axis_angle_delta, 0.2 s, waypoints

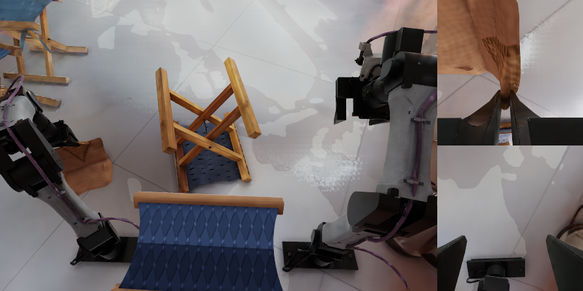R 273 -358 320, 49 -2 -87, -2 -100 1, 87. L 322 496 112, 11 3 -99, 92 37 11, 9. Camera -175 -33 854, 56 3 -83, 3 -100 -2

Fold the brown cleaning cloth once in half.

right position: 0.0 0.0 0.0
left position: -3.7 -1.4 0.3; rotation: 0.36 -0.93 0.03 4.9; gripper: 0.0
